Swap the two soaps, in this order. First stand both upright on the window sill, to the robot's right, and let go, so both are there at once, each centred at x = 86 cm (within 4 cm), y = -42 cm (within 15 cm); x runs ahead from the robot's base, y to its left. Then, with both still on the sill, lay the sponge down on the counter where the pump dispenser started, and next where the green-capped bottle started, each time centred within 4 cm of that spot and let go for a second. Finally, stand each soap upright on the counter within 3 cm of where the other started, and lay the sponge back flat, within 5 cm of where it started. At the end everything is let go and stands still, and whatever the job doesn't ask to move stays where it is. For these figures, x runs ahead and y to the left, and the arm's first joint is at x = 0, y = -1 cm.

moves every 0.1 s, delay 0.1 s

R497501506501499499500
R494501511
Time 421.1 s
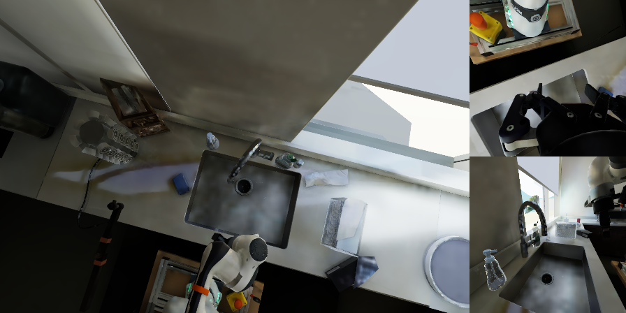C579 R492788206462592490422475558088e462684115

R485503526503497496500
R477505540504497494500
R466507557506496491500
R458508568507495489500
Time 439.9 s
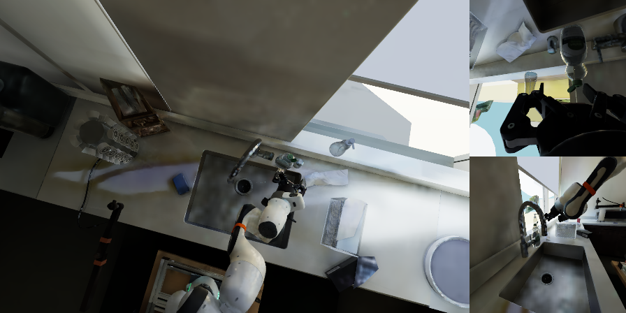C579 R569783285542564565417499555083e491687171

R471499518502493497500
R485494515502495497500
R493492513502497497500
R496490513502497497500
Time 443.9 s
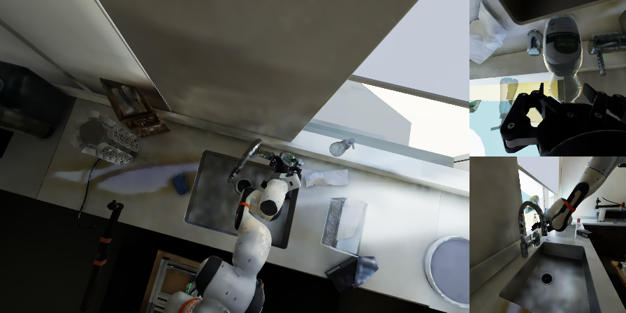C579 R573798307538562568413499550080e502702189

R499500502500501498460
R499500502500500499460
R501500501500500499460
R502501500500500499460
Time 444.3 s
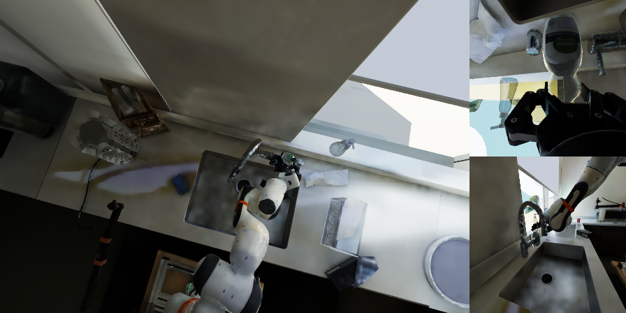C579 R572798308539562568414499550066e500702190

R502495499500500499460
R502488499
R502477499
R502465499
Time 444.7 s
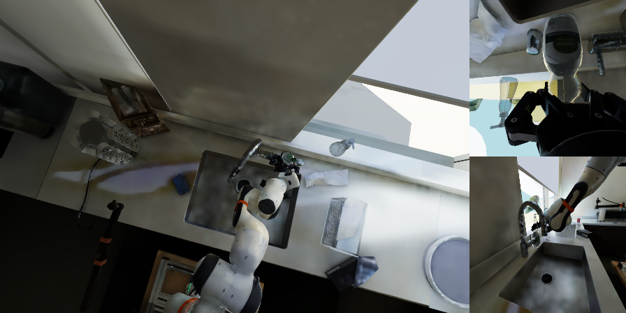C579 R572798308540562568414500550066e500702191

R501462498
R499462496
R498469494
R497478494
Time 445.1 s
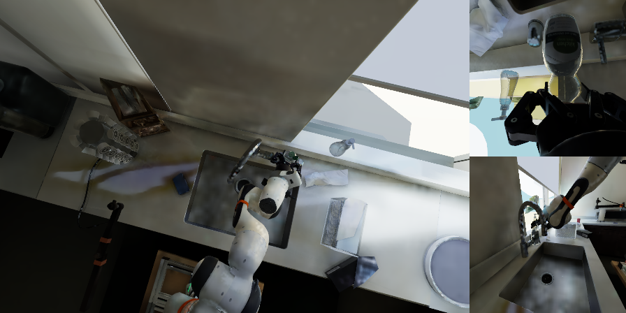C579 R573792309540560569414500550066e499700189

R496485493
R496488493
R496489493
R496489493
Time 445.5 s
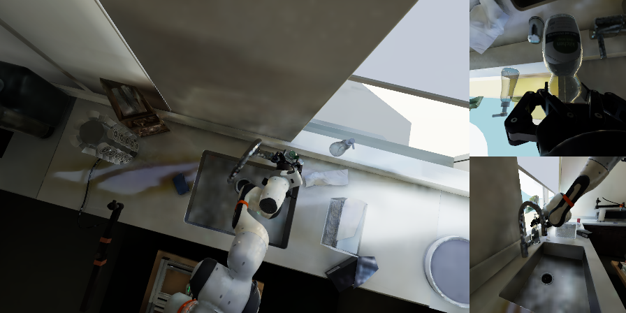C579 R573790309540560569414500550066e499699188

R496489494
R496491494
R497495494
R497500495
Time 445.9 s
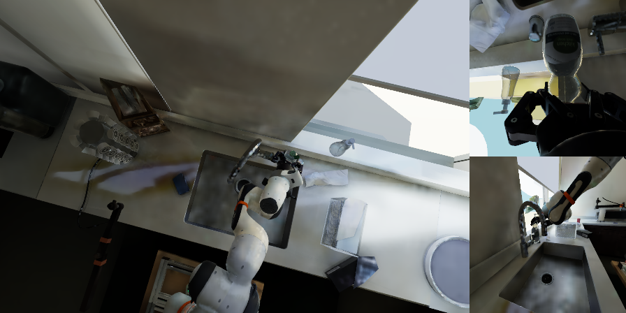C579 R573787308540561568414500551066e498698186

R498503497
R499504500
R500502502
R502500503
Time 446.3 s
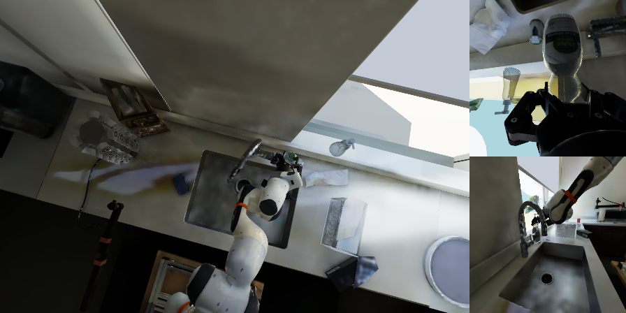C579 R572787307539562568414500550066e497696185

R502499503
R502499503
R502499503
R502499503
R502499503
R502499503
R505494500
R507489496500502500490
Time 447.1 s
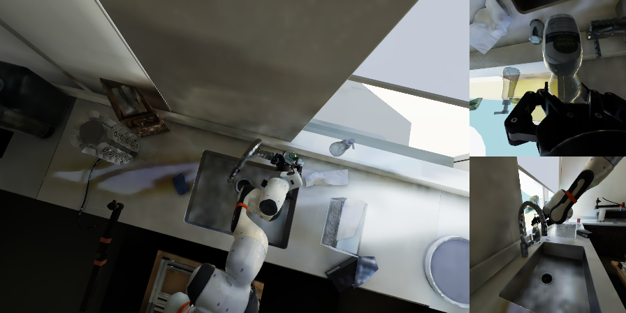C579 R572787307540562568413500550066e497696185

R514476486500504501490
R518464476499506501490
R525448463498508502490
R529437454497509503490
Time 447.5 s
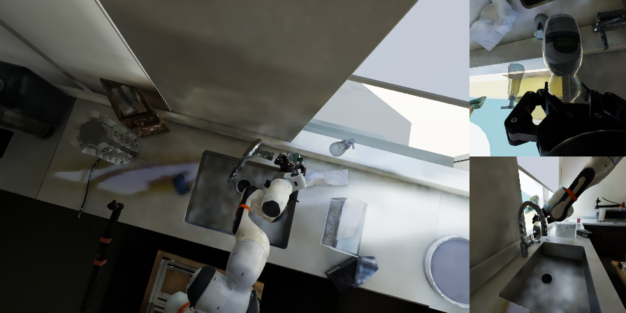C579 R578779304543561567416500554066e497694181

R529437455496509503490
R527441461496508503490
R524457483497506503490
R523471504498504502490
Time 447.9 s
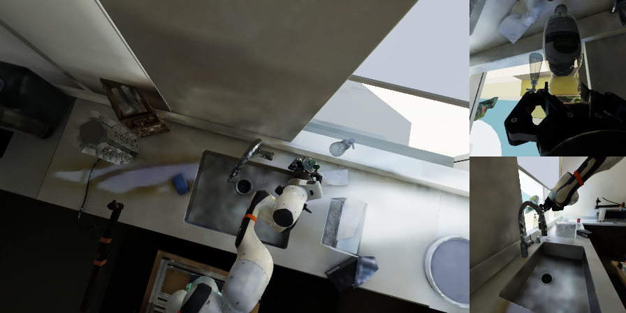C579 R589760292548563561421501561066e494688172

R524490534499501502490
R528504557500499502490
R531516575501497501490
R534523587502496501490
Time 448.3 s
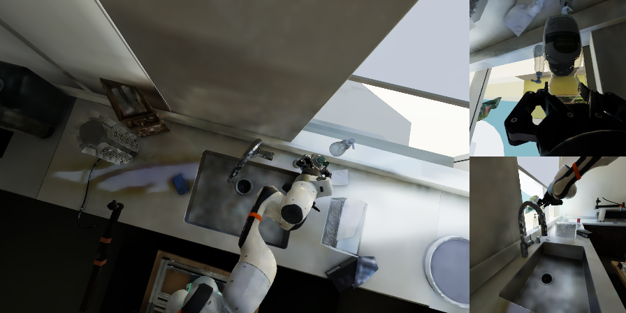C579 R595755298548563561421501562066e496690174

R532526586502496500490
R531524581501496500490
R526525568501496499490
R521526556501496499490
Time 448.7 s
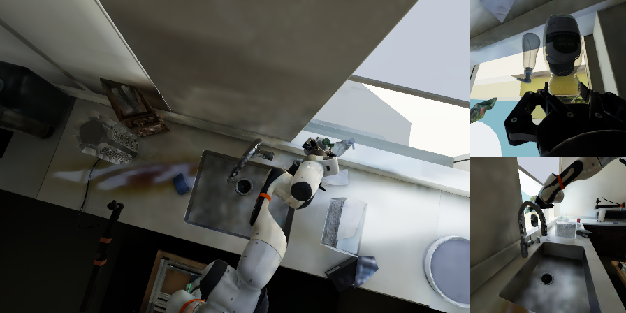C579 R603761319546563563420500559066e507704188

R514528541501497499490
R509530529
R504526520
R500520515
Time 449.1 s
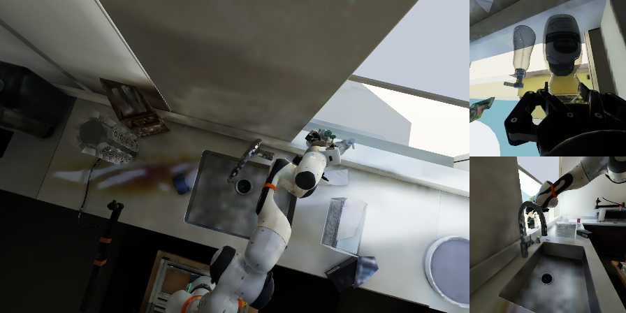C579 R607768326546562564419499559066e512713194

R499515512
R498512511
R497509510
R497508510
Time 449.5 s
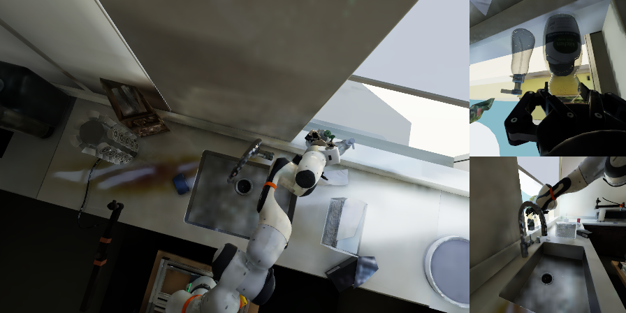C579 R608772327545562564419499559066e513716196

R497506509
R497505509
R497505509
R497505509
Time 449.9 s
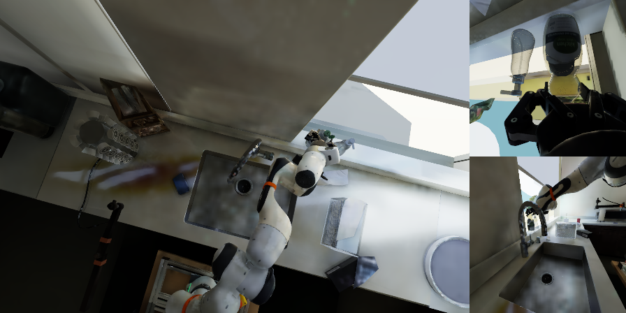C579 R608772328545562564419499558066e513717196

R497505508500498499515
R499504506500499500515
R500502503500500500515
R501503500500500500509
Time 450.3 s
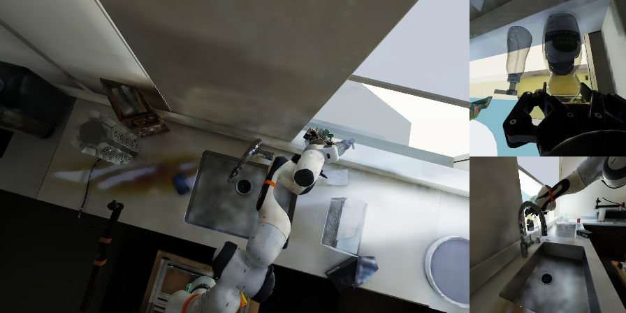C579 R607772330545561565418500557080e513718197

R500506498
R500506498
R500505498
R499503498
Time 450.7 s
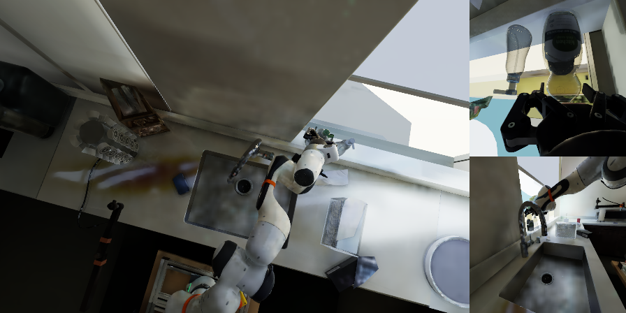C579 R607773330545561565418500557081e513719198

R499501498
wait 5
R499500498
R499500498
R499500498
hold
R496496494
R492491489
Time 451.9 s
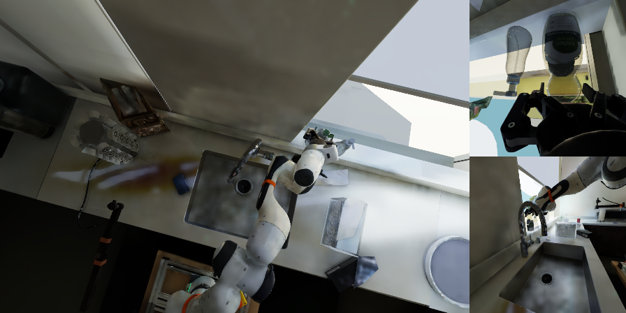C579 R607773330545561565418500557081e512718197

R483480476
R475470463
R461468447497501503500
R450469435495501504500
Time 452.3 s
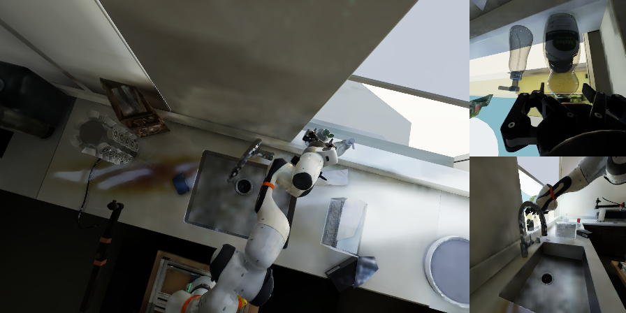C579 R604767325546560566418500557081e509710193

R438487426492502507500
R430503420489503509500
R426520418487504511508
R424530419486504512508
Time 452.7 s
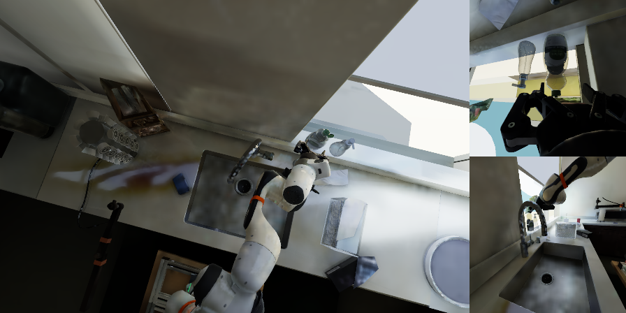C579 R589765308543567561418500558082e498695181

R424533420486504512506
R426532421486505511500
R427530422485505510500
R429528423485505510500
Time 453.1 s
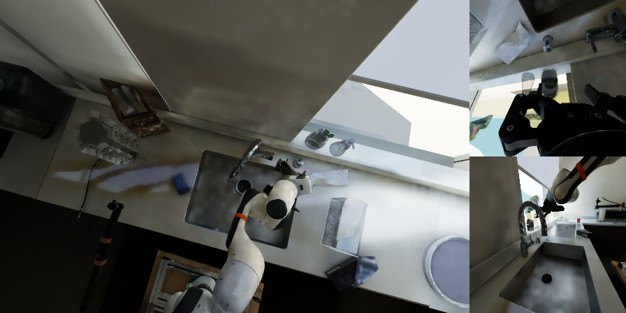C579 R569776288536578550420498560088e487685168

R428526426486503510500
R429525429486502509500
R426524434487499508500
R423523439487497507500
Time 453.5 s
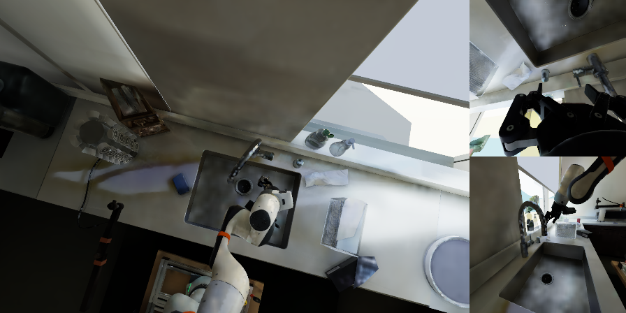C579 R551785271529587540421498561088e478681157

R419522448487492506500
R415520456488489505500
R412518467489484504500
R411517474490479503500
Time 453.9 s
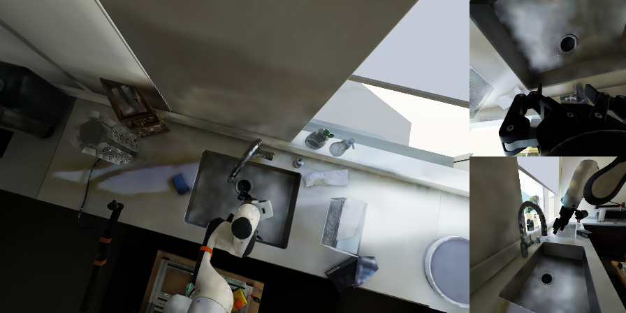C579 R524795256519594529415501553088e471679146

R410515485491473503500
R410513493492470502500
R410512501493467502500
R410511506493465501500
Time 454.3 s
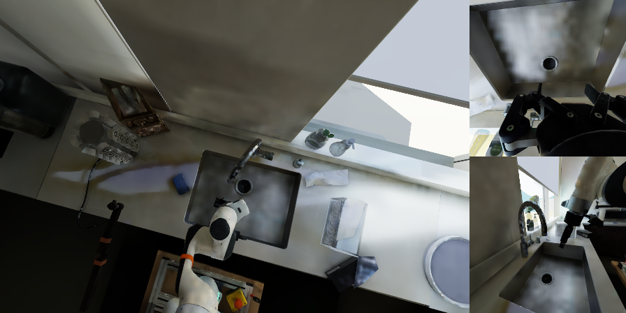C579 R497802253508596525403501526088e468679141

R411512510494465501500
R412515514494465501500
R414519521495467501500
R415522527496468501500
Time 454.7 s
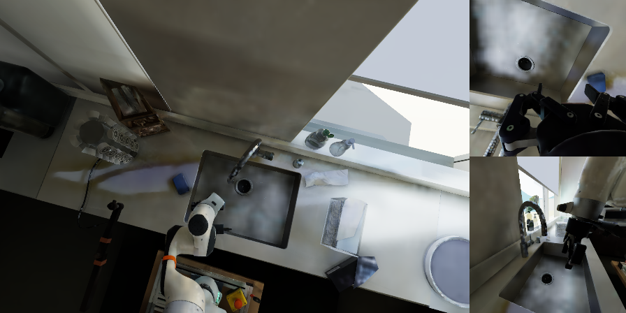C579 R470807254499598522400501491088e467679144

R422522535498472501500
R427523540500475501500
R439522539501480501500
R448520538501484501500
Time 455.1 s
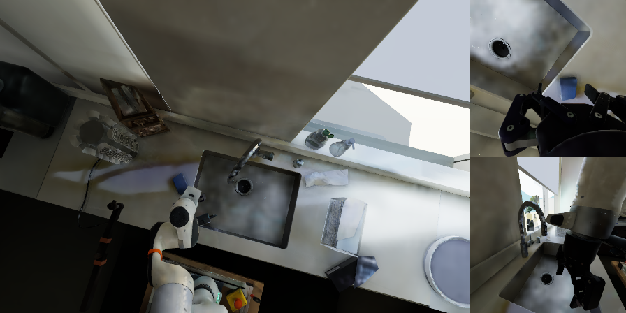C579 R448813259493598520407500464088e466680155

R461515532501489501500
R471510528501492501500
R481505522501495501500
R487501518
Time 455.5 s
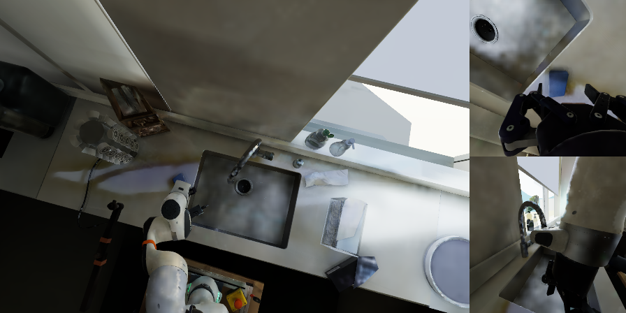C579 R440817264490598519410500455088e464681163

R491498515
R492497513
R492497512
R492497512
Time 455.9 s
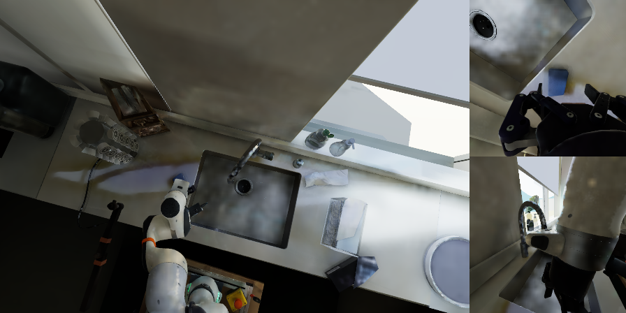C579 R439817265490598520411500455088e464682165

R493498510
R495500507
R497501503
hold
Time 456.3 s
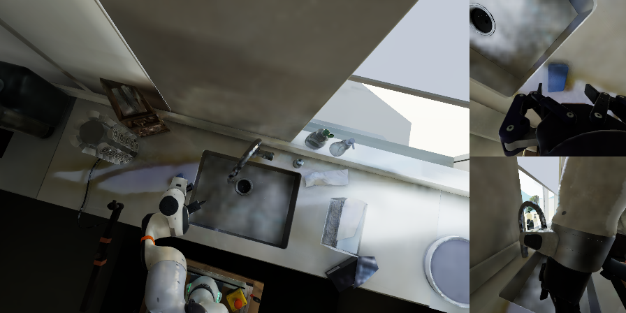C579 R437817268489597521411500454088e464682167

hold
R501499498
R501499498
R501499498
R501499498
R501499498
R501499498
R501498499
R501498499
R501504500
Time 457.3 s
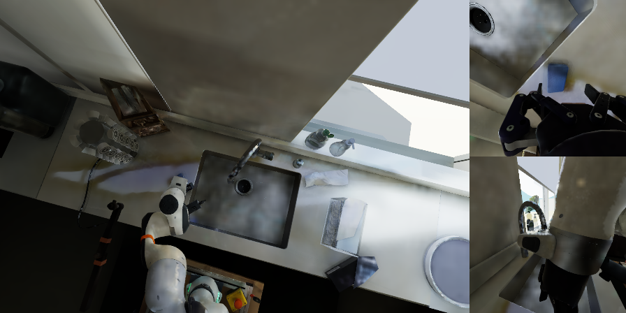C579 R437817268489597520411500454088e464683168

R500509501
R500523503
R499537505
R498546508
R498551511
R498547512
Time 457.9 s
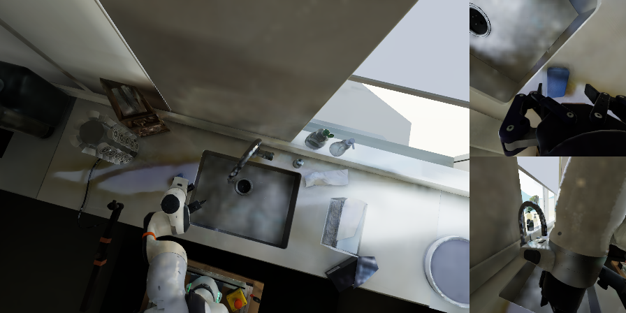C579 R437824268489598519411499454088e463685173

R498540513
R498530513
R499522512
R499514510
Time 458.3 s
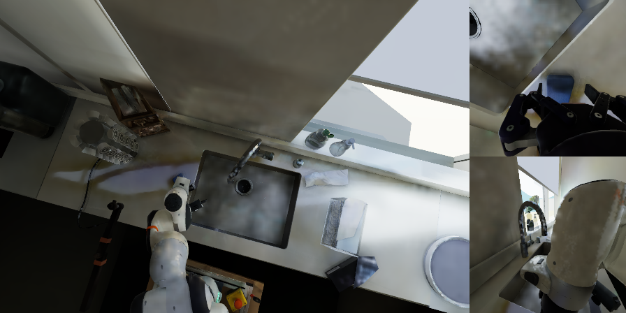C579 R436836269489598518411498455088e462689183

R500509509
R500506507
R501504506
R501504506
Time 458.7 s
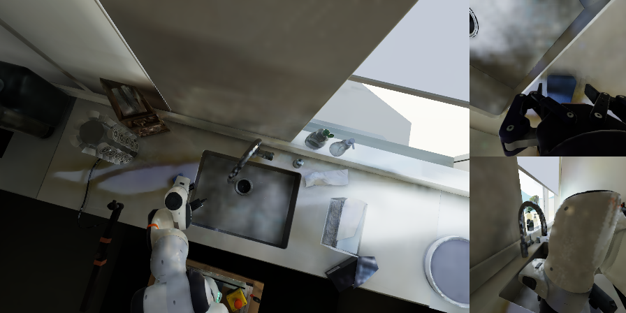C579 R436837270488598518411498455088e462690185

R501504506
R501505504502500499460
R500504503501501499460
R499503501500501500460
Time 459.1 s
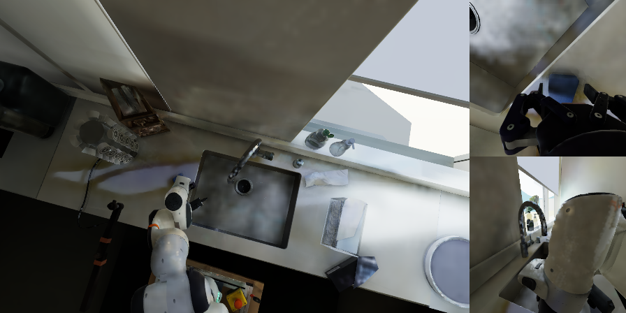C579 R437837271490597520411500454076e462691185

R499501501500501500460
R499499501500501500460
R500499500500500500460
R500494500500500500460
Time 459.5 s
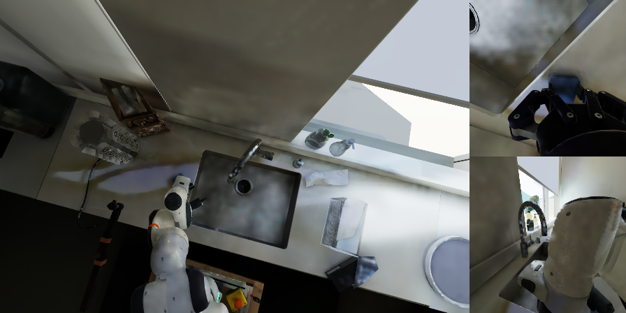C579 R436838271490597520411500455051e461691186

R501490501500500500460
R502481502500500500460
R502473502
R503471500
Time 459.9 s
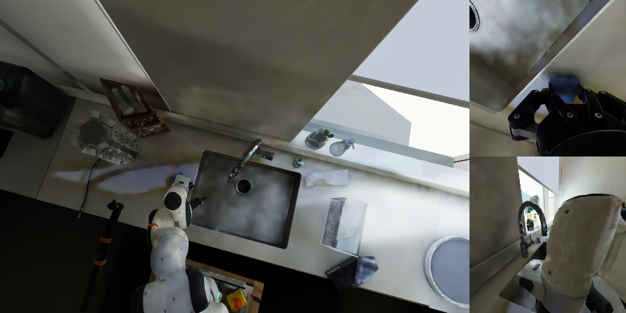C579 R436837273490597521411500455051e461691186

R504472497
R504478494
R504485493
R504490492
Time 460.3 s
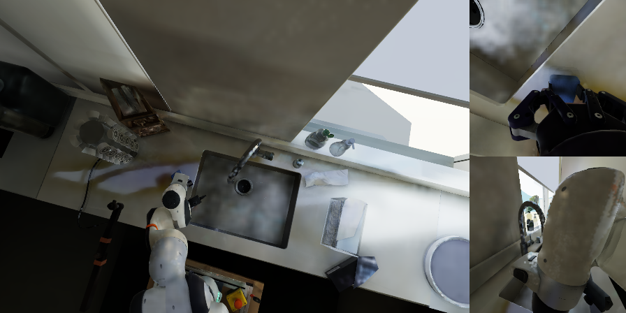C579 R436831275490597522411501454051e462689183

R504493491
R504494491
R504494491
R504494493
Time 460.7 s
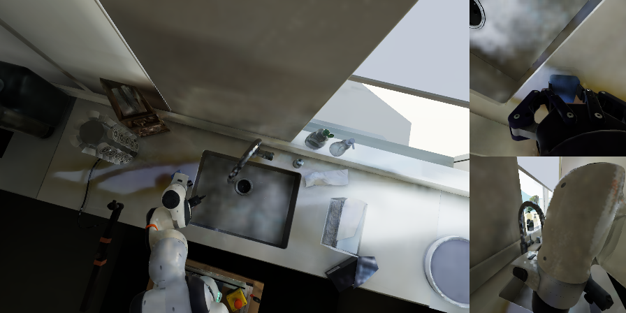C579 R436831274490597521411501455051e462689182

R503494494
R501496494
R500499495
R499500496
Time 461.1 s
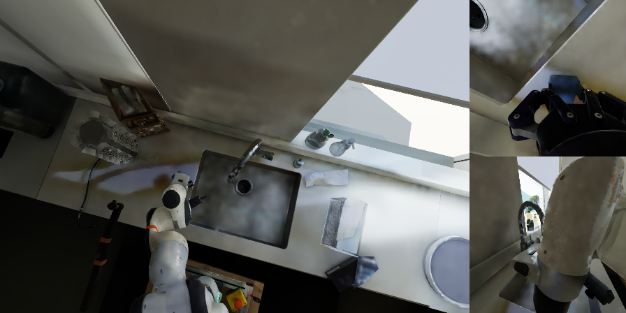C579 R437829273490597520411500455051e463688180

R499501499
hold
R500501502
R500501502
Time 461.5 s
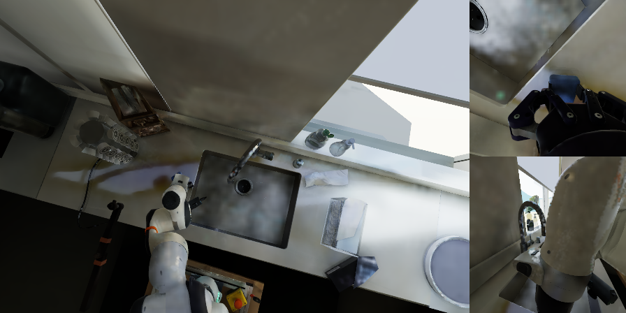C579 R437829272490598520411500455051e463687179

R500501502
R499501502
R499501502
R499501502
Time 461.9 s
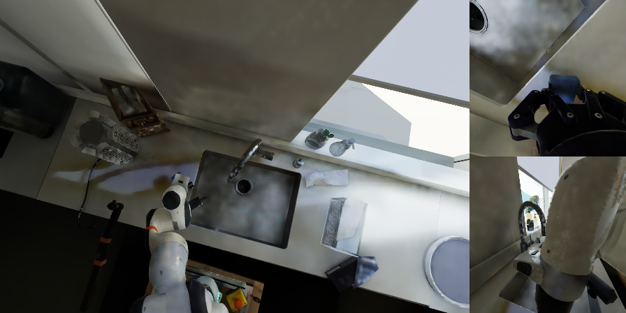C579 R437829272490598520411500455051e463687179

R499501502
R499501502
R503500507500502500490
R506499512500504500490
R516497525500509500490
R524496537500514500490
R535496553499520500490
R543498564498524500490
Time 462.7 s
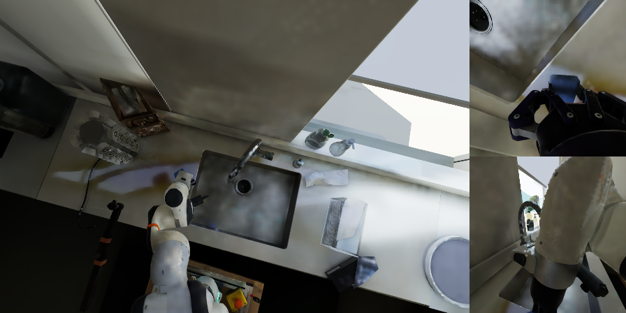C579 R443826279491597522407500464051e464688181

R548502574497525499490
R551506580497525499490
R551511582498523499490
R551515583498521498490
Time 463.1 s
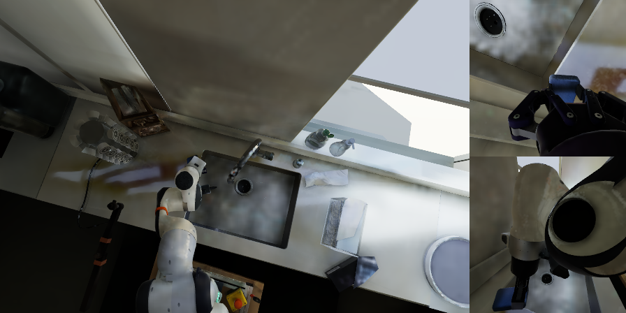C579 R457823299495597523401498487051e465694190

R546517575498518498490
R540518568498515498490
R531522556498512499490
R525524546498510499490
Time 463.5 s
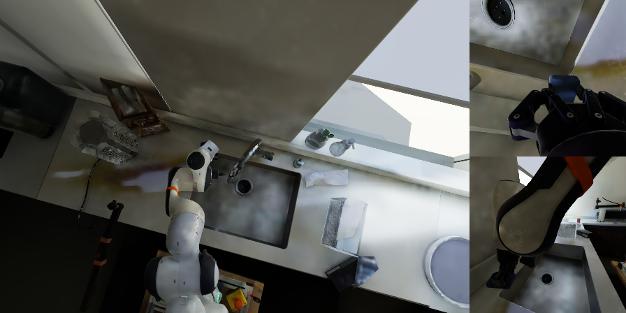C579 R469825315499597524400499500051e467702200

R516529533498507499490
R510531523498505499490
R505528515499504499490
R503524510499503499490
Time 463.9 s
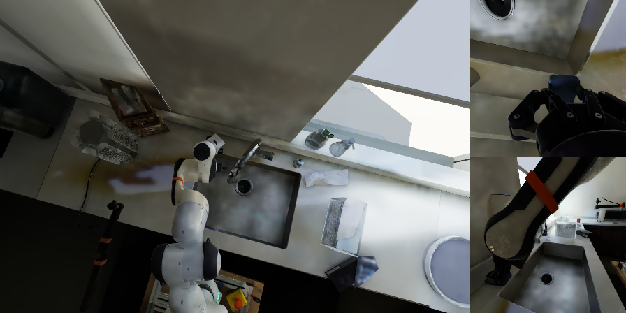C579 R474832323500597523400499506051e468710207

R502519508499503499490
R502515508
R502511508
R502509507
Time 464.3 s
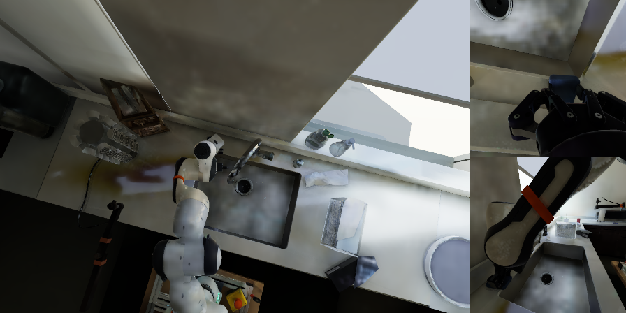C579 R474836324500598522400499506051e468712209

R502507507
R502506507
R502506507501502499532
R502507506501502499532
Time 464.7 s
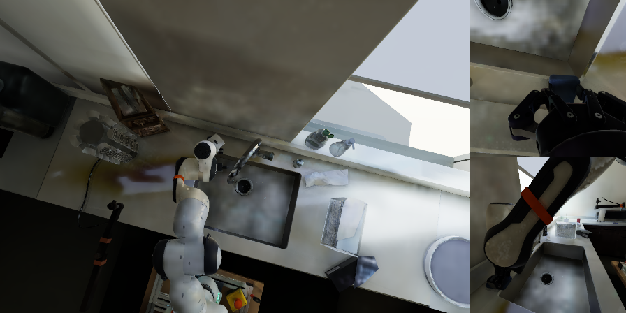C579 R474836324500598522400499507051e468713210

R503507505500502499532
R502505504500501499524
R502497502500501499514
R500489499500500499505
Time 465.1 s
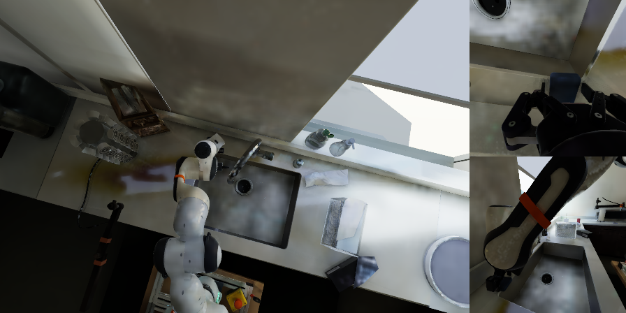C579 R475838325501598522400499508080e468714210

R499480495
R498474491
R498474489
R498475486
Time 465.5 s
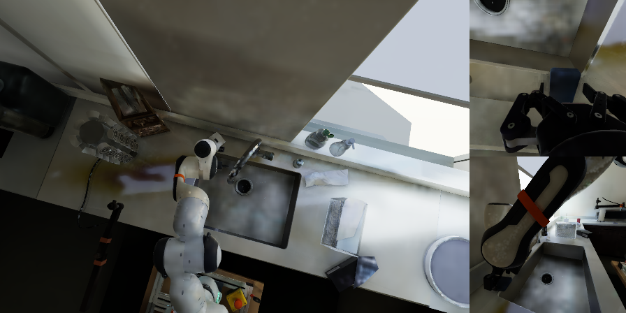C579 R475834327501597524400499509082e468714210

R499482484
R499488483
R499492482497500499500
R499493482497500499500
